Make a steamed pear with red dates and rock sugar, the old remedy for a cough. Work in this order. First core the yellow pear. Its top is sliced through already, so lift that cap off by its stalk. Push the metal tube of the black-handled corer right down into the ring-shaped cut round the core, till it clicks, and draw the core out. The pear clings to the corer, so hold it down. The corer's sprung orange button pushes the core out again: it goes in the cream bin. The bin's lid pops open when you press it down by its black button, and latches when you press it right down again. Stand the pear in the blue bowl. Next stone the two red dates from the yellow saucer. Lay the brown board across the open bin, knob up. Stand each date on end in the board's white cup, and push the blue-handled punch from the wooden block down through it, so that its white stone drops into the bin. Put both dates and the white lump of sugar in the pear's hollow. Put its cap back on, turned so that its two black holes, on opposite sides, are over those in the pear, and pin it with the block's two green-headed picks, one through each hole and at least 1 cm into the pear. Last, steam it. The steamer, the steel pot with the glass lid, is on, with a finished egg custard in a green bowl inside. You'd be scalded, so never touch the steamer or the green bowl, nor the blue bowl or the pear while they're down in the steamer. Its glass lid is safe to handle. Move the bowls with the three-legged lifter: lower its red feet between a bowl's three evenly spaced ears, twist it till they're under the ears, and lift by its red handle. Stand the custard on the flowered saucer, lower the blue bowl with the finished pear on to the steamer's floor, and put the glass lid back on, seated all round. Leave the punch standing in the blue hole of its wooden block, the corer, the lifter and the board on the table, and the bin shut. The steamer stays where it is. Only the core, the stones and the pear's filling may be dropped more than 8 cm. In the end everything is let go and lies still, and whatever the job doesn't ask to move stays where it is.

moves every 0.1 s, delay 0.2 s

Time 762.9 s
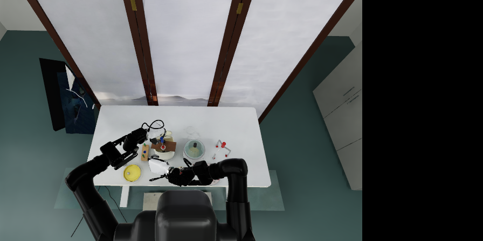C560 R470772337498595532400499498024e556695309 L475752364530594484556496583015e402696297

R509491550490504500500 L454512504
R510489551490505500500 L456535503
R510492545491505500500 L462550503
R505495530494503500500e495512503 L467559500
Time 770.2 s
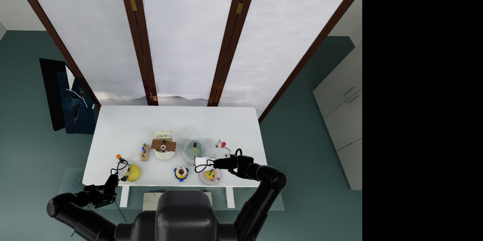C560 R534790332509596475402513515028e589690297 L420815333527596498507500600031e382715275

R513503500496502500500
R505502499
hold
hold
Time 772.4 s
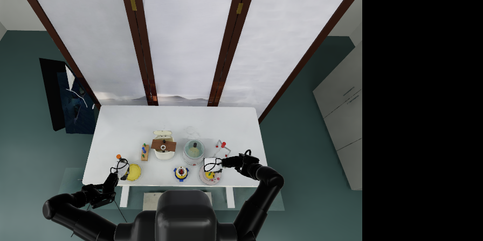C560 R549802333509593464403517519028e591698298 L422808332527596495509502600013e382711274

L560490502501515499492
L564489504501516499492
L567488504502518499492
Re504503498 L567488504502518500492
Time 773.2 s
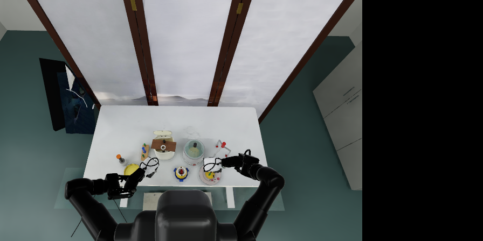C560 R549802333510593464403517518028e592699298 L468800333522596485550502587013e396716292

L563489502501516499492
L559489503501515499492
L544494503501511499492
L531498503502507499492
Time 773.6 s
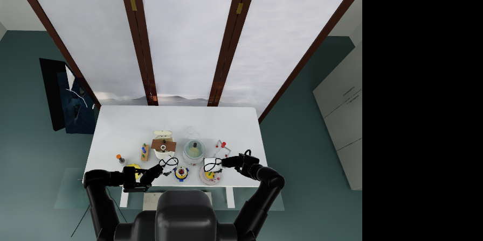C560 R549802333510593464403517518028e592699298 L493797332519596480569502572013e410720302

L515507502501503500492
L505513502
L500509503
L500501503
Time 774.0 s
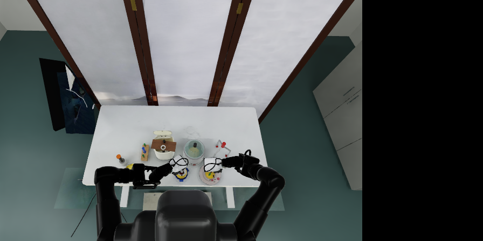C560 R549802333510593464403517519028e592699298 L504798332517596479576501565013e419721306

L501497503
L501497503
L501497503
L501497503
L500497503
L500498503
L500499502
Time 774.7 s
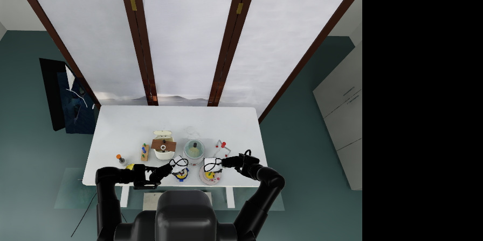C560 R549802333510593464403517519028e592699298 L504800332517596478575501566013e420722306

L500499502
L500499502
L500499502
L500499502
L500499502
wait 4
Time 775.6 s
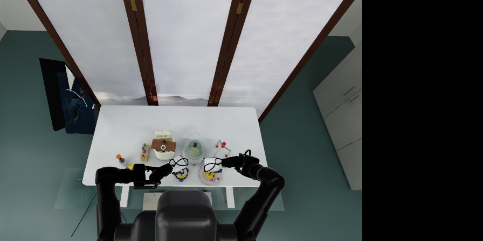C560 R549802333510593464403517519028e592699298 L504800333517596479575501566013e420722306

R500500500500500500468 L500500500500500500522
R500500500500500500468 L500500500500500500522
R500500500500500500494 L500500500500500500512
L500500500500500500505
hold
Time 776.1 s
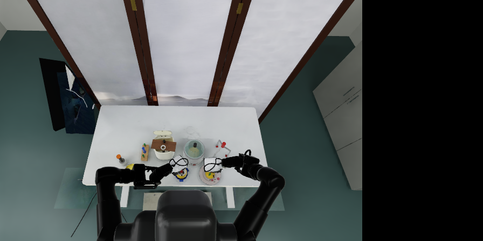C560 R549802333510593464403517519009e592699298 L504800333517596479575501566021e420722306

hold
hold
R499489501
R499477503
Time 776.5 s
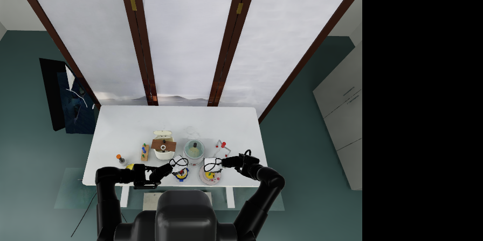C560 R549802333510593464403517519009e592699298 L504800333517596479575501566023e420722306

R487468505501507500496 L498488501
R476466505501514500496 L496477502
R458464503501522500496 L485461501
R447463503502529500496 L475452498502500500500
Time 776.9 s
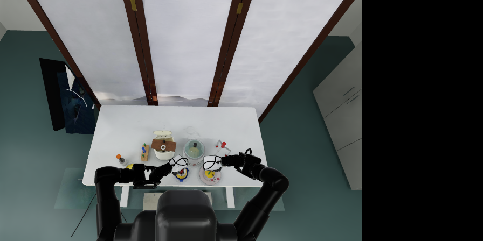C560 R546794333507592462405518526009e593693296 L504797333517596479575501566023e418720305

R438475498501530500496 L466448505
R436489496500530499496 L461450509502499501500
R441504493499526499496 L454462524502497501500
R447513492499521499496 L451474534
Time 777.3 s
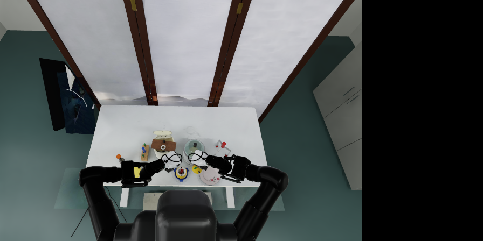C560 R524781335488593464427516566009e587687297 L493778333517596480576500565023e407708302

R462515492499514499496 L449488542502497501500
R473511495499509499496 L451496544502498501500
R486506498499504499496e472493504 L452500545
R494502499e478485499 L451501546501497500500
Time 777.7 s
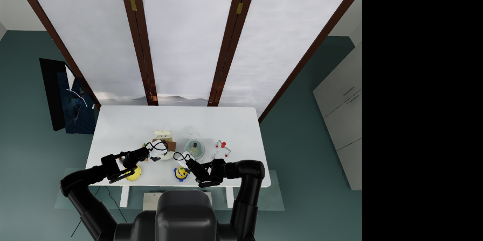C560 R506784334479593469450517585009e570691306 L475768347517597483575499566023e397701294

R495496503 L452504547501497500500
R497497503 L453508545
L462524537501498501500
Re486487496 L469539530
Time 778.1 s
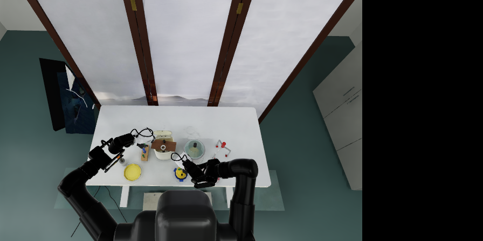C560 R504785333479592468451518585009e563688306 L455769366517597485574498567023e396701293

Re483484496 L483549514499499501500
R495495502 L493551505
R497497501 L499540499500499500500
L499528498
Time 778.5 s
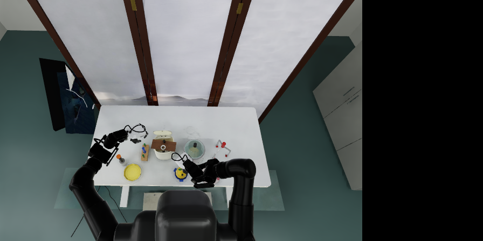C560 R504786333479592468452518586009e560685305 L445783377516598487572497569023e401709297

Re491493497 L500513498
Re491493498 L500505498
R497498501
R498499500
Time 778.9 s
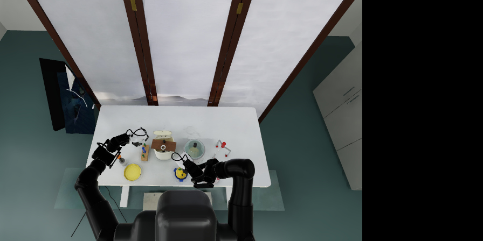C560 R504786333479592468452519586009e558684305 L444792377517598488572497570023e402715298

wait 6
Re488492496
Re479486493
R498498501
R498498501
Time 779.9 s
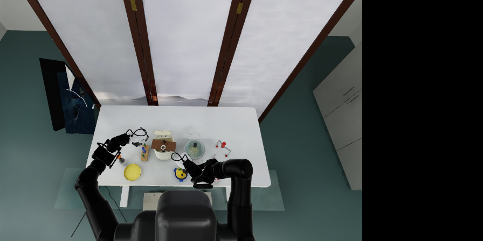C560 R504786333478592468452519586009e555682304 L444792377517598487572497569023e402715298

hold
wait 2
R501502500501499500496 L500511500500500501505
R500503499500498500496 L500521501500500501505
R500506498 L501524500500500500505
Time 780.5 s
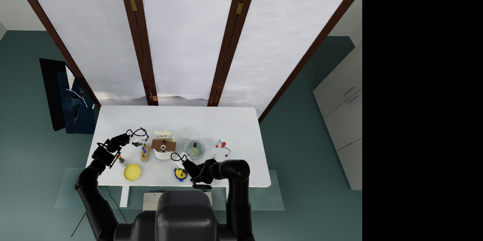C560 R504785333479593469451518585009e552680303 L444793377516598487572497570023e403715299

R501509499 L501520500
R501509500 L500511500
R500507500 L500503500
R500504500
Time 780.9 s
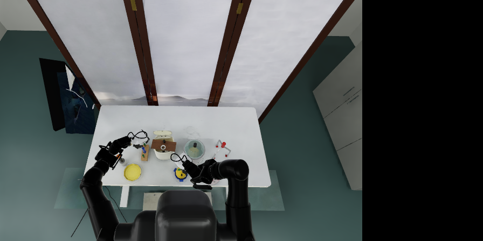C560 R503787333479592468450518585009e552681303 L444801376516598487572497570025e405720299

R501502500
hold
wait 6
R501501500500500500540 L500500501500500500471
R501501500500500500540 L500500501500500500471
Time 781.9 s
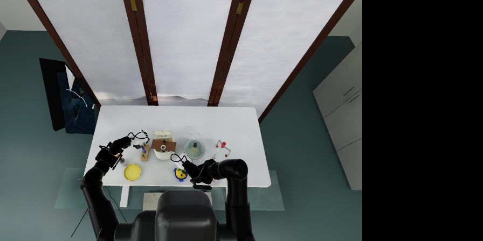C560 R503788333479593468450518585009e551682304 L444801376516598487572497570025e405720300

R500501499500500500525 L501500500500500500494
R499500500500500500509 L501500500500500500495
R499500500500500500505 L501500500500501500495
hold
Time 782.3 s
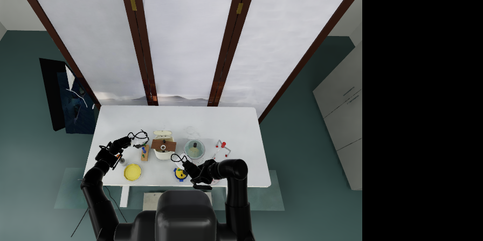C560 R504789333479593468450518585039e551682304 L444801377516598488572497570009e406720300

hold
hold
R504490506 L500495501
R510481512 L500490502
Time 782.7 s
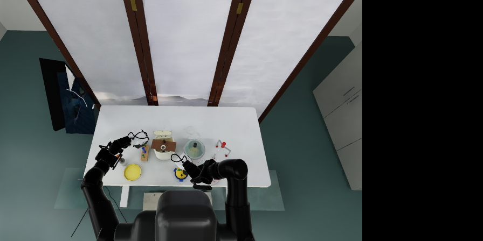C560 R504789333479593468450518585040e552682304 L444801377516598487572497569009e406720300

R527477516502503502500 L500486502
R541479516503506503500 L500485501
R553482514503508505500 L500484501
R558482515503509507500 L500483501
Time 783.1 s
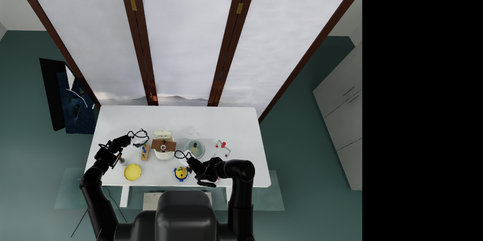C560 R511783337478592469451517585040e559678301 L444798377516598487573497569009e405718300

R560482518502510507500 L502474498
R558481523503510507500 L503466495
R557482531504510507500 L511457484500502500495
R556483535504510506500 L518453472500504500495
